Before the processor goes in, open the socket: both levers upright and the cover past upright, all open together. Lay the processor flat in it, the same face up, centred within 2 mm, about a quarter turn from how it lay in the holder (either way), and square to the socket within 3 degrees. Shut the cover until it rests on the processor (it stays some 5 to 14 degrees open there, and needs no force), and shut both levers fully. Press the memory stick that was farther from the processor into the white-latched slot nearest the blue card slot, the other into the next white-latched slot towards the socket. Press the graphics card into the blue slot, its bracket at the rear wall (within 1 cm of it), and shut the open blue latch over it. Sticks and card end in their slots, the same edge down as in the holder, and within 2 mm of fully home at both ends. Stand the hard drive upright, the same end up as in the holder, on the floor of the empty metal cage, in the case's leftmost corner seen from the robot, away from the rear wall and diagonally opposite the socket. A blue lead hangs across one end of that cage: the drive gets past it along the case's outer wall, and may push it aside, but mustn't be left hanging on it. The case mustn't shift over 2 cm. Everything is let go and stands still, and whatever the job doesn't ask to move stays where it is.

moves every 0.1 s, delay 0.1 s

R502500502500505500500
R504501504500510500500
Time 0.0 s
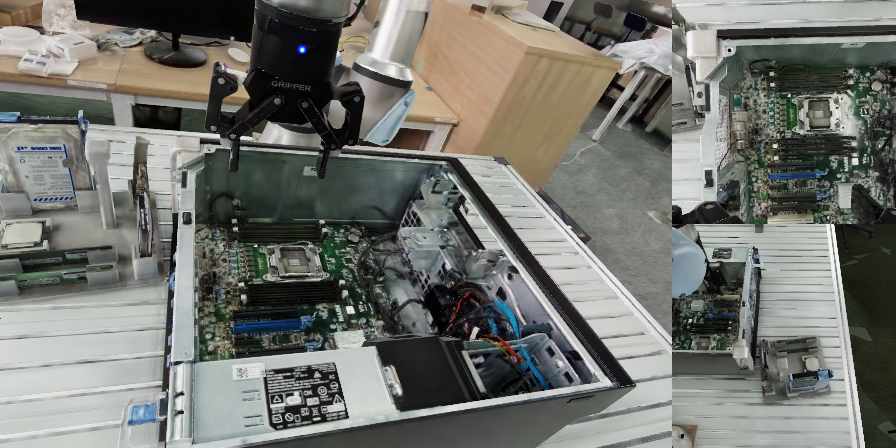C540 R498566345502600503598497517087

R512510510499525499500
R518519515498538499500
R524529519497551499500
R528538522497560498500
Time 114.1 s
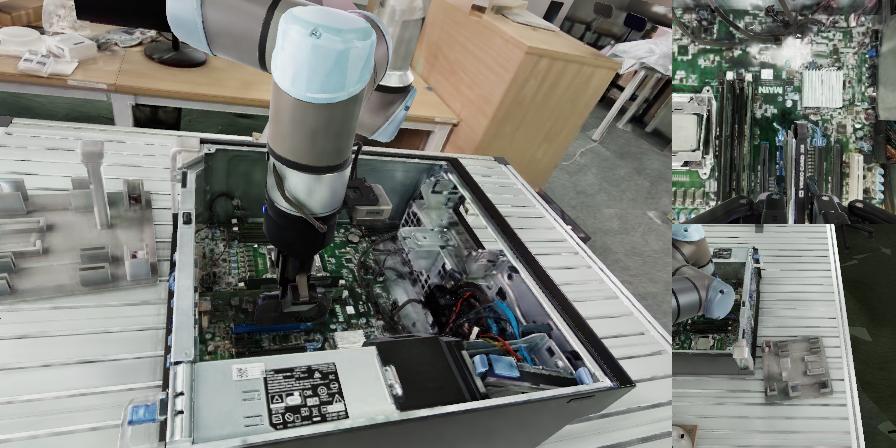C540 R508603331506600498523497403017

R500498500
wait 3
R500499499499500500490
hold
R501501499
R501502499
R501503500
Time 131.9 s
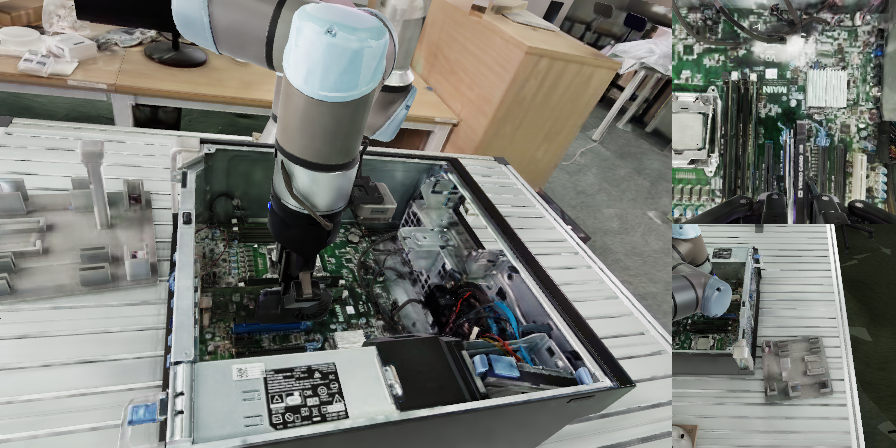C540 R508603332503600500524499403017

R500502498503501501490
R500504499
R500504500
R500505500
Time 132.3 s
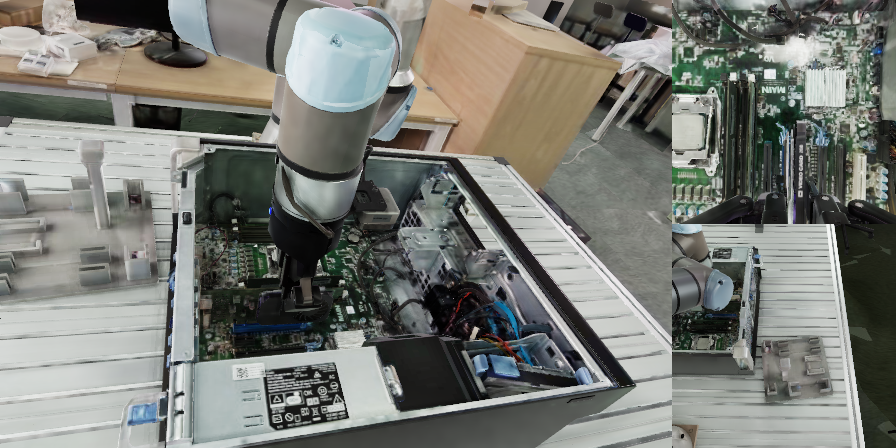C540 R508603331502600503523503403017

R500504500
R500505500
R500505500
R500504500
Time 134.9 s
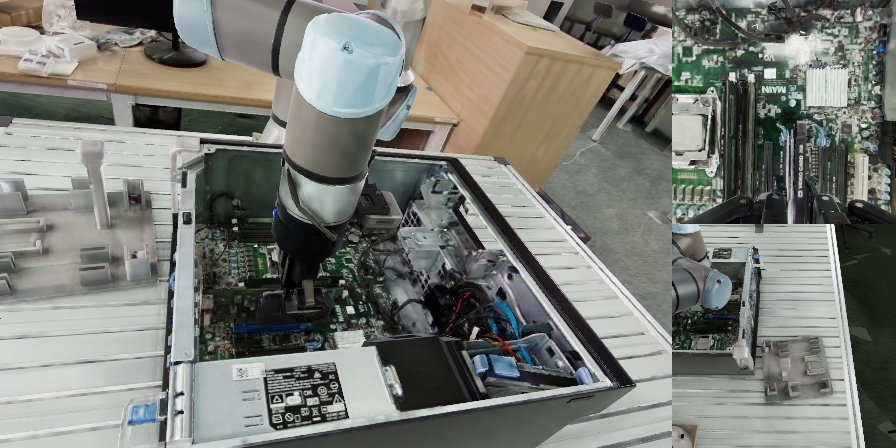C540 R508604331500600503523503403017

R500504500
R500503500
R500502499
R500502500
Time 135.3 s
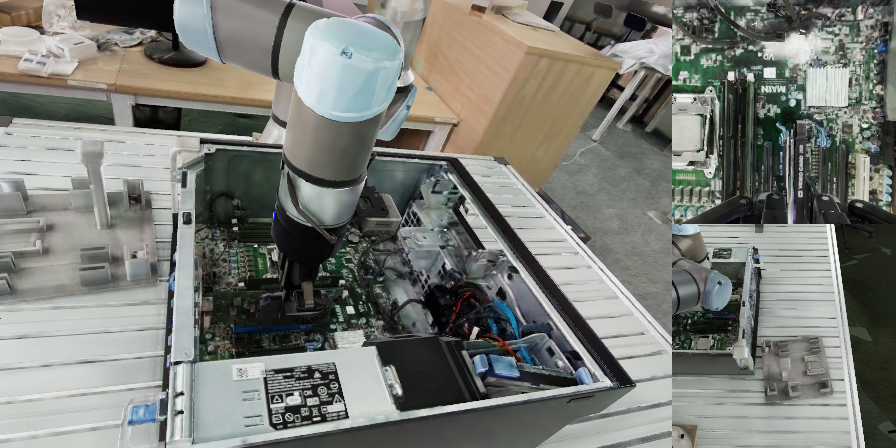C540 R508604331500600503523503403017

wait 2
R500497500
R500493500
R500490501500500501490
R499488500499500501490
R499489499
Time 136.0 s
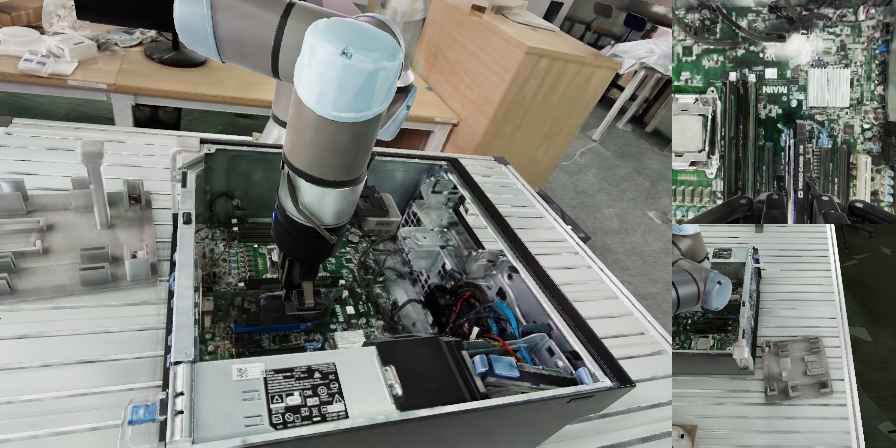C540 R508604331500600504523504403017

R499494499
R499497499
R499500499
R500502499
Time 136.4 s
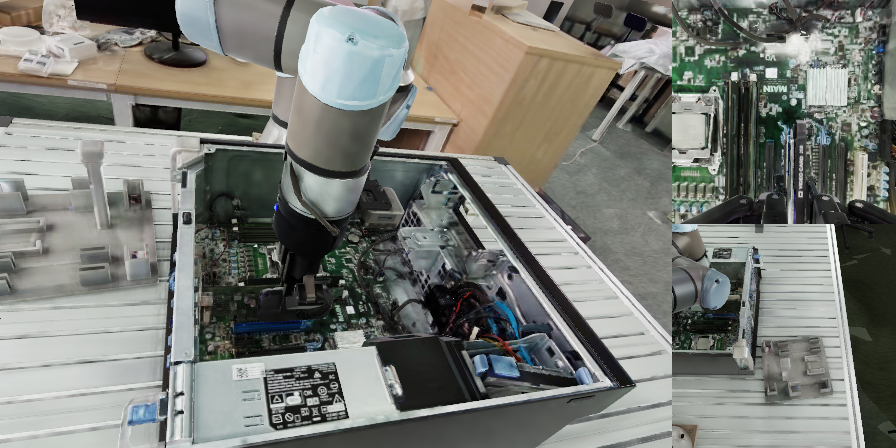C540 R508602331499600503523503403017

R500503499
R500503499
R500504499
R500504499
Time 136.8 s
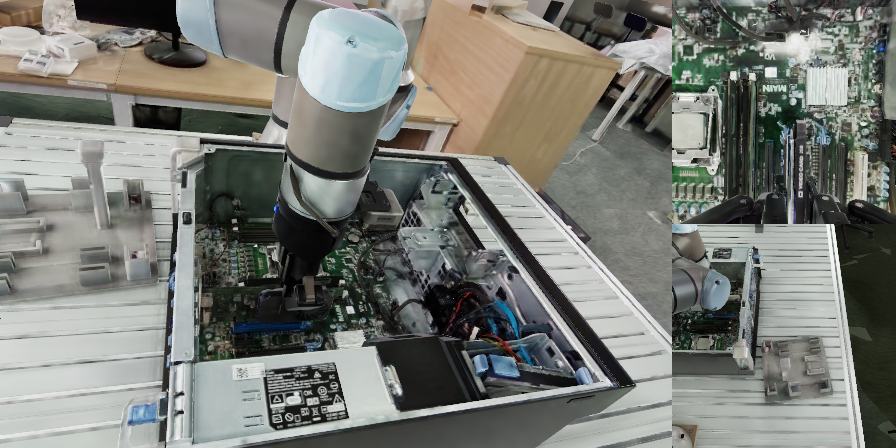C540 R508603331499600502523503403017

R500504499
R500504499
R500504499
R500503499
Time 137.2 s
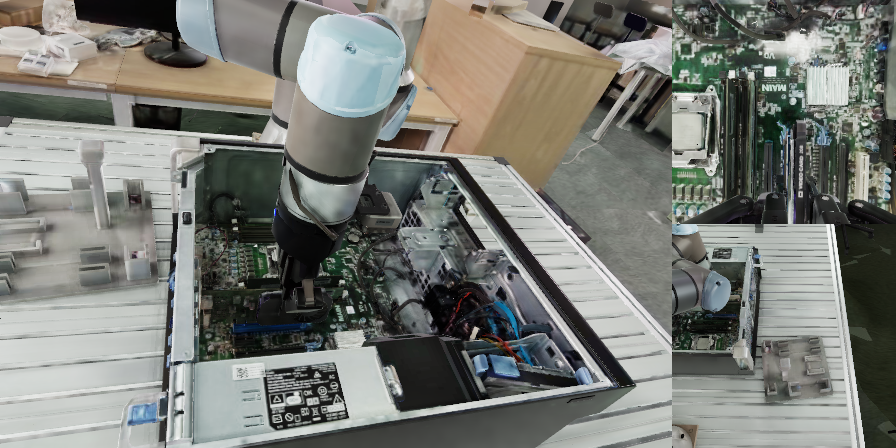C540 R508604331499600502523503403017

R500503499
hold
hold
hold
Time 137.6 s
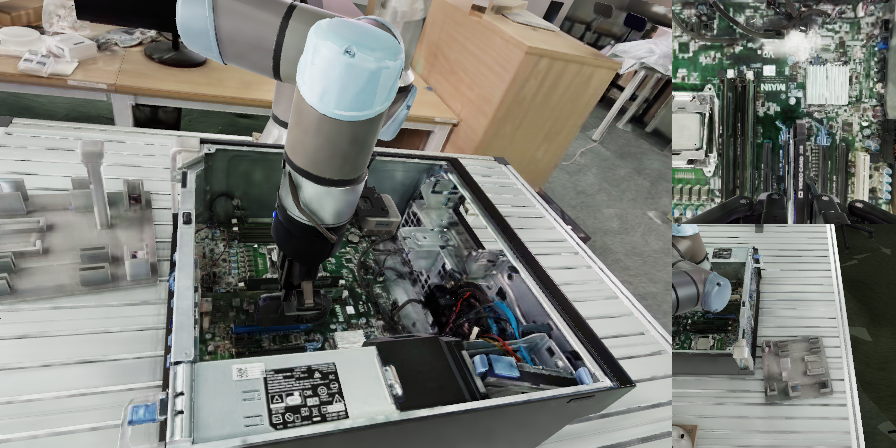C540 R508604331499600502523502403017

hold
hold
R500501501
R500500501
hold
hold
R500500502
hold
R500501502
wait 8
R500497501
R500493501
R501490500499499501490
R502487497497499502490
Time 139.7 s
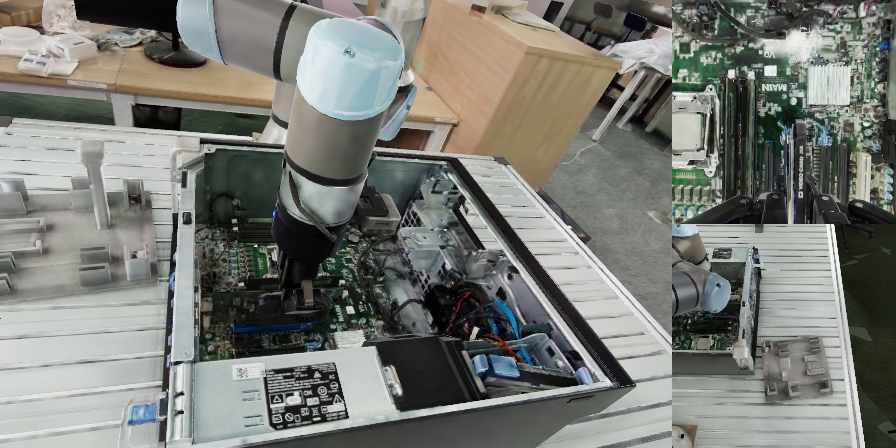C540 R508605331499600502523502403017

R501489495497499503490
R501493496497499502490
R501497497
R500500497
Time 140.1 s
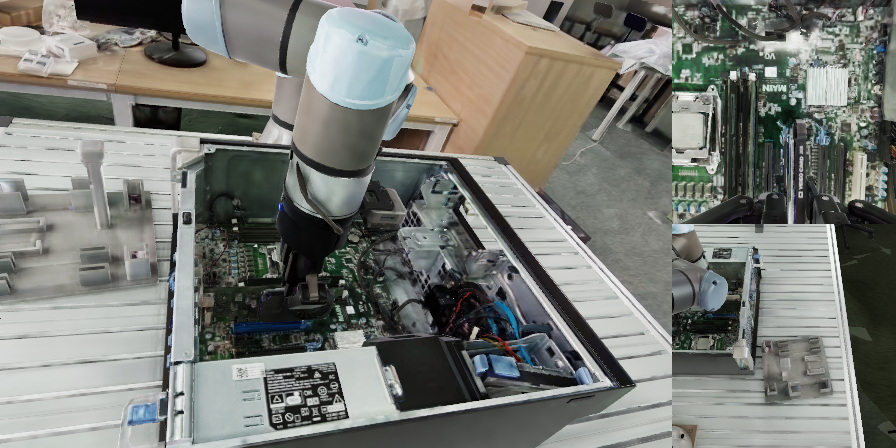C540 R508602331497600501523502403017

R500502499
R500503499
R500504499
R500504499
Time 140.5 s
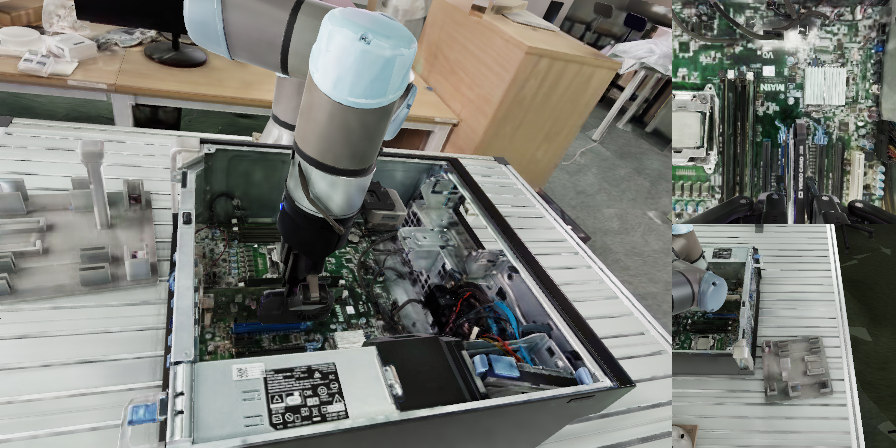C540 R508603331497600500524501403017

R500504499
R500504499
R500504499
R500504499
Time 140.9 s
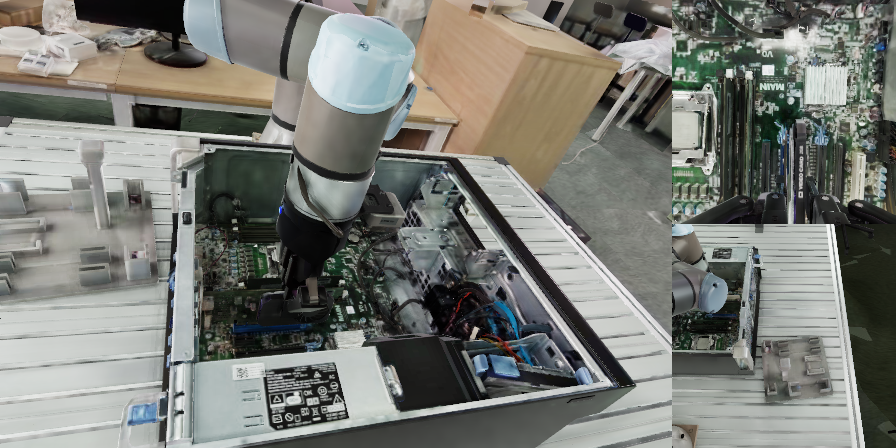C540 R508604331497600500524500403017

R500504499
R500503499
R500502499
R500502500
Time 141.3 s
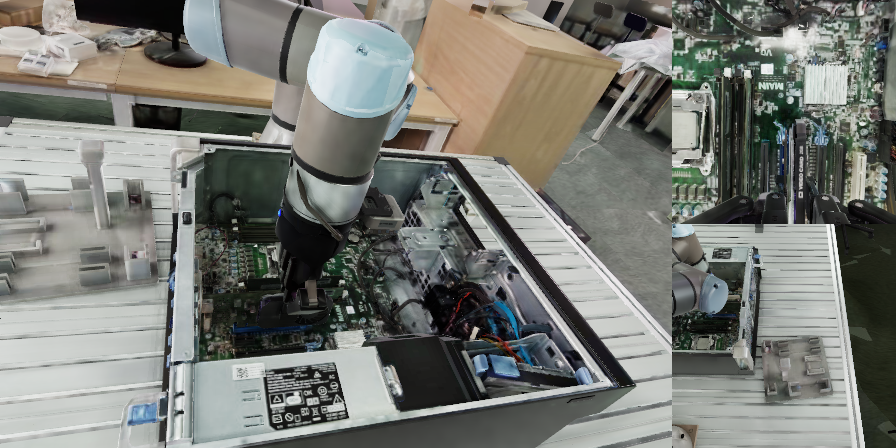C540 R508604331497600499524500403017

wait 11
R501497501
R501493501
R499490501500501501490
R497487501499501502490
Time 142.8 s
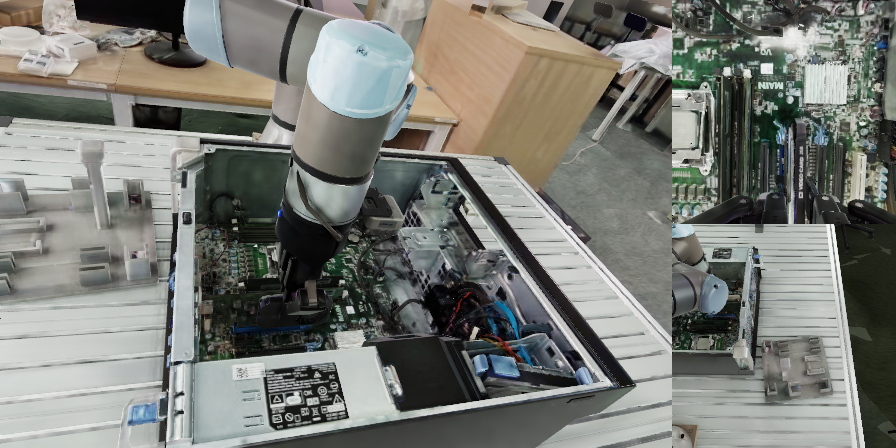C540 R508604331497600500524500403017

R497489499
R497493499
R498497499
R499500499
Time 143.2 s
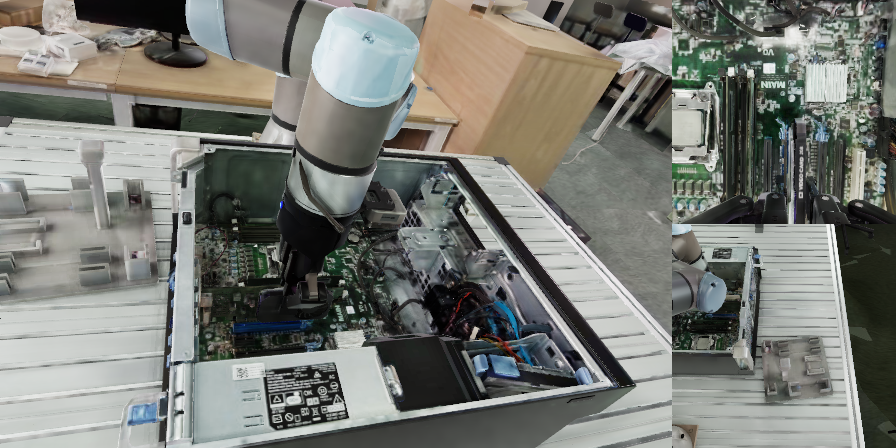C540 R507602331495600499523500403017

R499502499
R500503499
R500504499
R500504499
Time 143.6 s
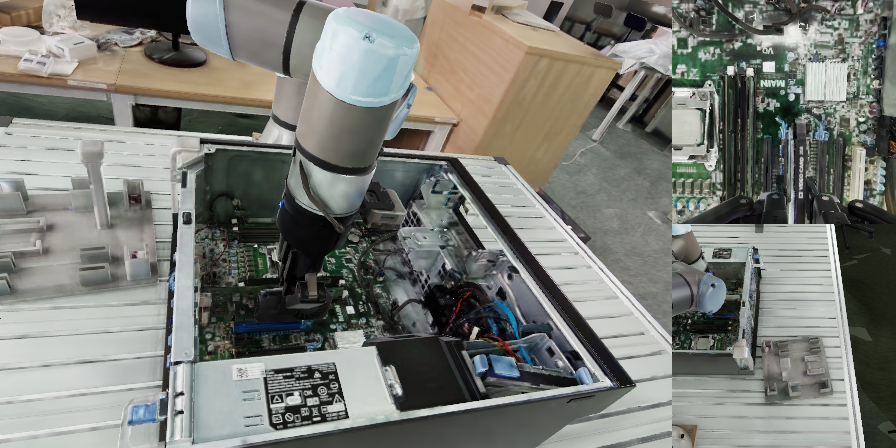C540 R507602331495600499523500403017

R500504499
R500504499
R500504499
R500504499
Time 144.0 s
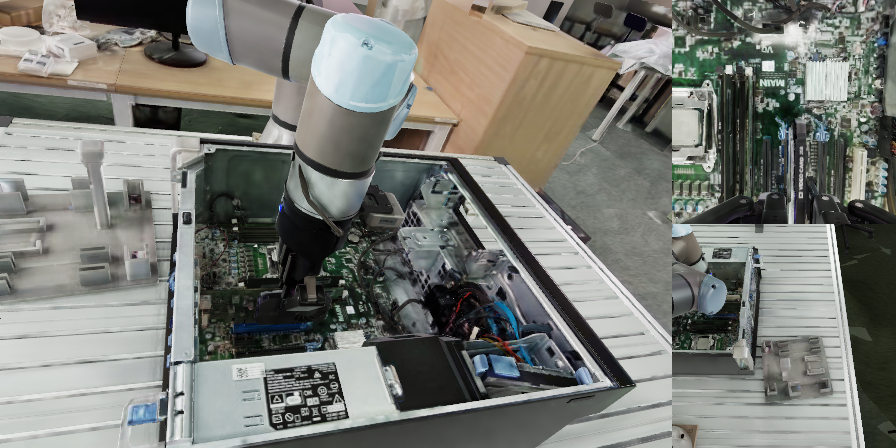C540 R507604331495600499523500403017

R500503499
R500503500
R500502500
hold
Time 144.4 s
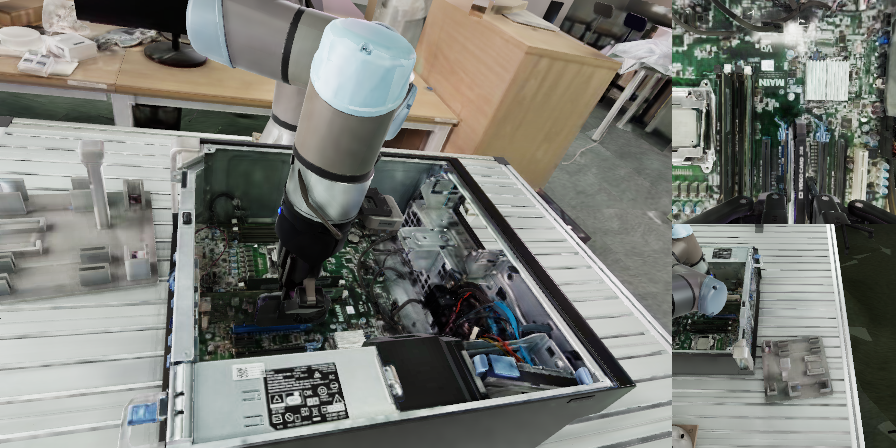C540 R507604331495600499523500403017

hold
hold
hold
R501501500
hold
R501501499
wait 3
R501501499
hold
R502501499
R502501499
R502501499
R501501499
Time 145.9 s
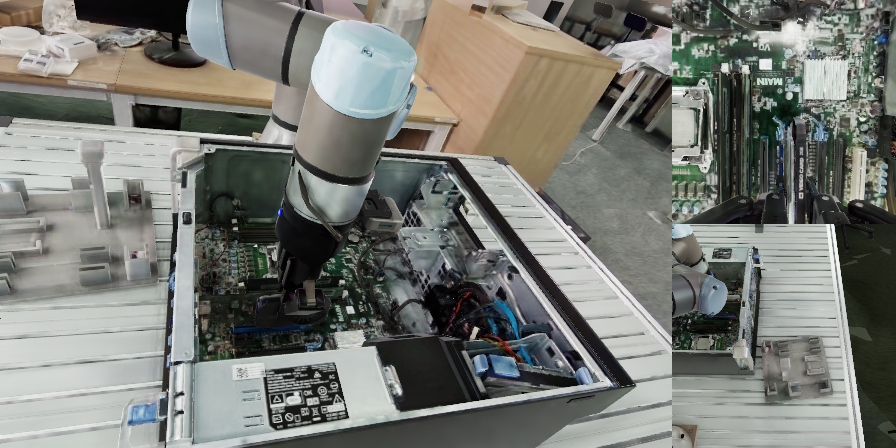C540 R507605330494600498523500403017

hold
R501501499
hold
R501501499
R501501498
R501501499
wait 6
R501502500
R501502500
R501502500
R501502500
R501503500
R501503500
hold
hold
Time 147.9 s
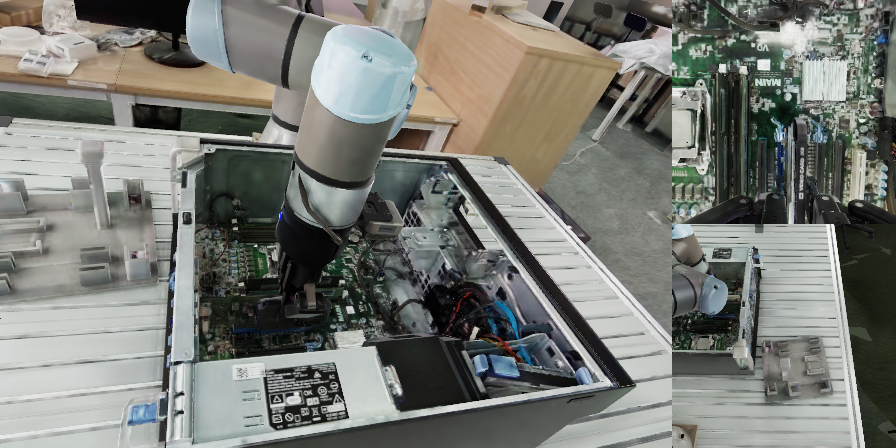C540 R507605330495600499523500403017

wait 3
R500499500498500500490
R500500501
R500500501496500500490
R500500502495500499490
R499500502495500499490
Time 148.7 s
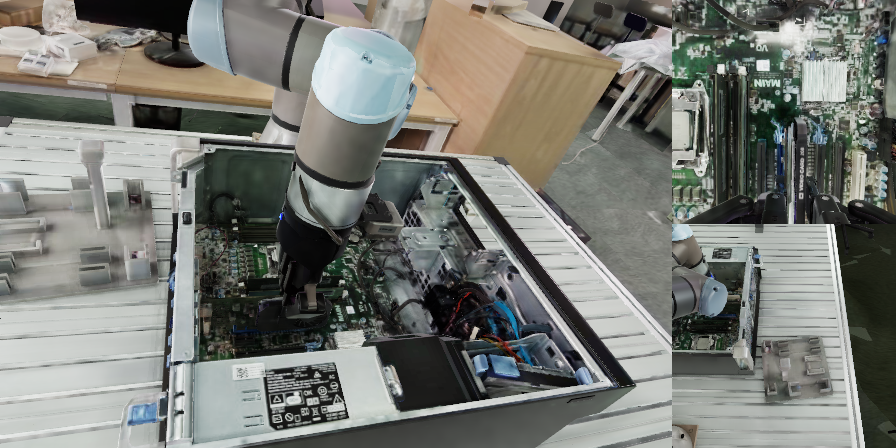C540 R508606330495600497523498403017

R499501502495500499490
R499501502495500499490
R499501502495500499490
R499500502494500499490
